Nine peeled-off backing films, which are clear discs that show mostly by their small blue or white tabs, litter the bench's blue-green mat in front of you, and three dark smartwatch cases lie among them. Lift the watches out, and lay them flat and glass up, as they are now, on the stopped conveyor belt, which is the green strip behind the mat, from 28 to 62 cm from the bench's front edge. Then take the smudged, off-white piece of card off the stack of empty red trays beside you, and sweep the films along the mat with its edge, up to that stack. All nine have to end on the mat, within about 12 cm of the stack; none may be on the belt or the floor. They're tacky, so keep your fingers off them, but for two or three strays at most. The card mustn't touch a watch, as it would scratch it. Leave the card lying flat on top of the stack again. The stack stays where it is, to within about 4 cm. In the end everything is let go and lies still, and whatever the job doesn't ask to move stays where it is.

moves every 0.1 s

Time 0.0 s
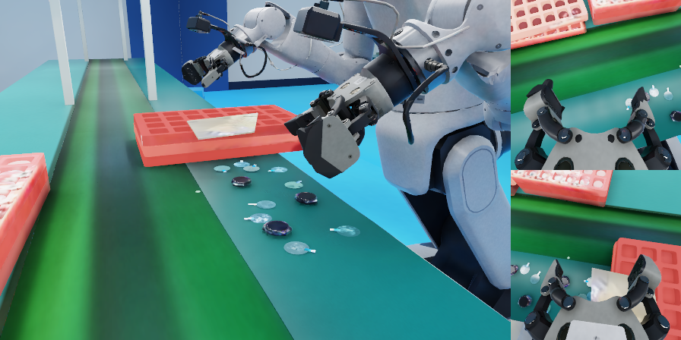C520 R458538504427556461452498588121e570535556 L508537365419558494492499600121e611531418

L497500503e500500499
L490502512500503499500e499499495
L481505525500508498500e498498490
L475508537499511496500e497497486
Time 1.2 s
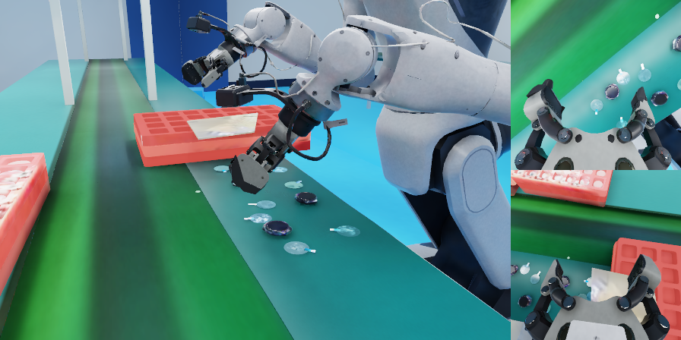C520 R458538504427556461452498588121e570535556 L498567415445582518534502594121e610526399

L527547530493510488500e500492483
L526540521494507490500e500493486
L522531513495505492500e500494489
L514519507496504495500e500496493
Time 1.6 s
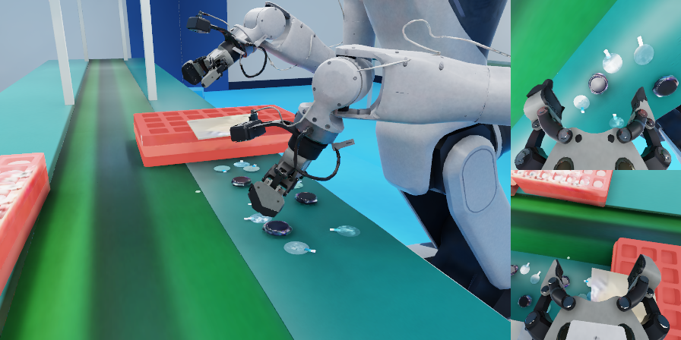C520 R458538504427556461452498588121e570535556 L507580422457589516542504591121e610523394

L506507502498502498500e500498497
hold
hold
hold
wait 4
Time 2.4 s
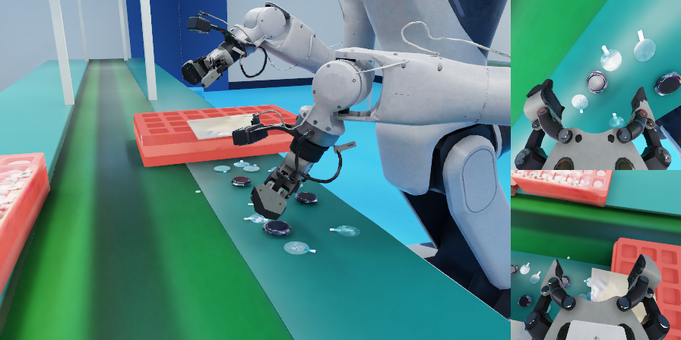C520 R458538504427556461452498588121e570535556 L508582423459590515544505590121e610523394

L499509500500500500460
L499515500500500500460
L501517501500500500460
L501514502500500500478
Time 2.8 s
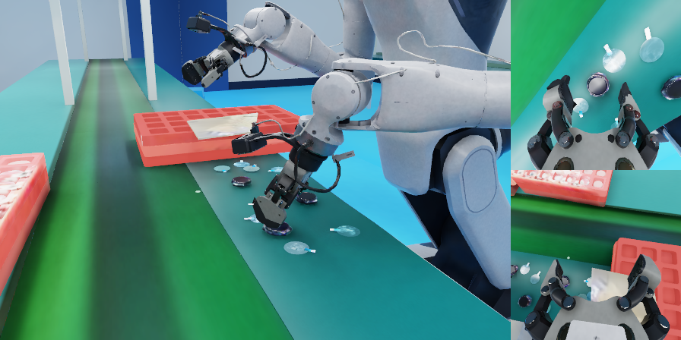C520 R458538504427556461452498588121e570535556 L508587422458590515543505590074e610523394

L501513503500500500490
L500510503
L501509502
L501508501
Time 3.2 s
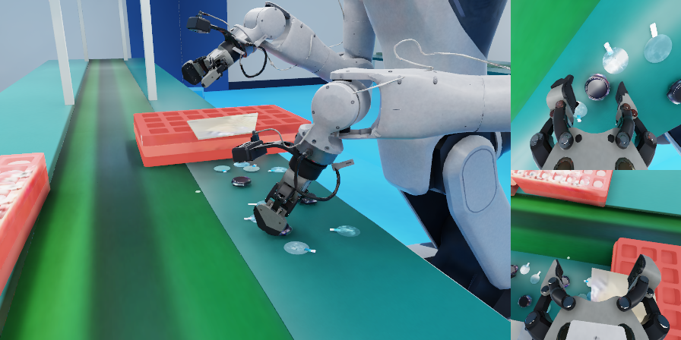C520 R458538504427556461452498588121e570535556 L508590422458590515543506590068e610524395

L501508502
L501508503
L501506503501501500463
L501503502501501500463
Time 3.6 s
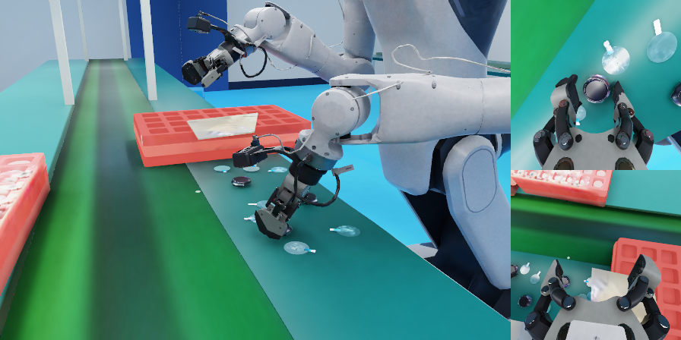C520 R458538504427556461452498588121e570535556 L508592423458589515544505590050e610524395

L500501501501500499475
L500501501500500499488
L500501501500500500488
L500501500500500500488
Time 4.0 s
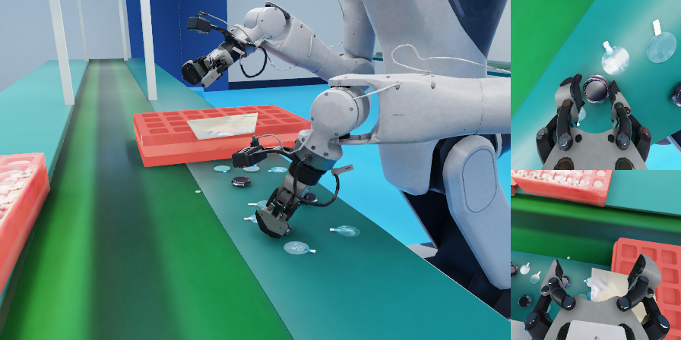C520 R458538504427556461452498588121e570535556 L508592423458590515544505590044e609524395

hold
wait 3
L494481493
L487462484
L475466474499499502490
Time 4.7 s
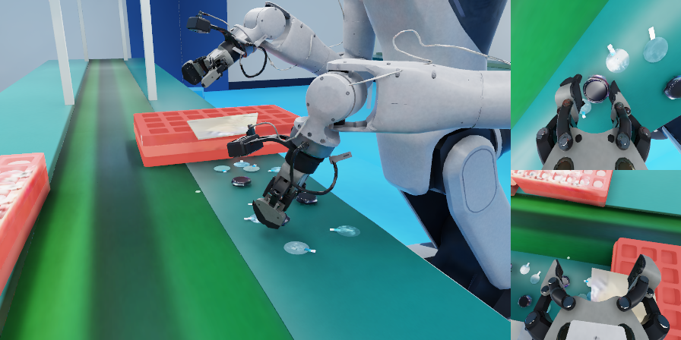C520 R458538504427556461452498588121e570535556 L505585419459590516544504590044e607523393

L472484470499498502490
L474495470500497500490
L481495480
L480496480500498501490
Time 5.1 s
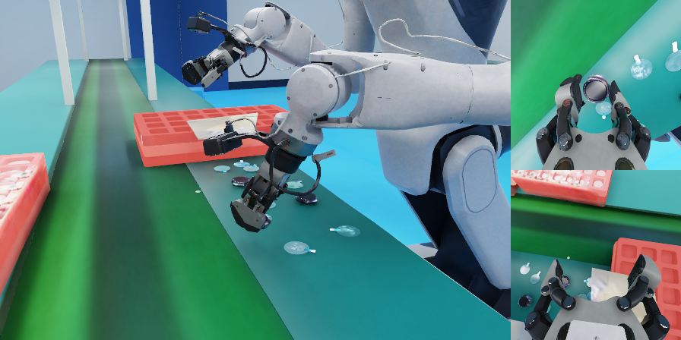C520 R458538504427556461452498588121e570535556 L497583409459590514541504591044e600521391

L477499477500498501490
L473498471500497501490
L481497480
L481498480500498501490
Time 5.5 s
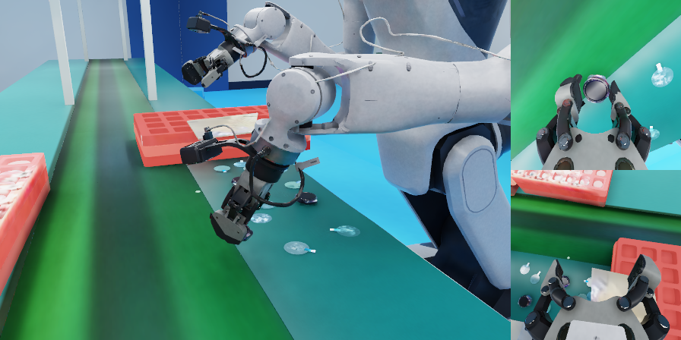C520 R458538504427556461452498588121e570535556 L490583401458590513539505592044e594519391

L477501477500498501490
L475501473
L481500480499498500490
L487506487
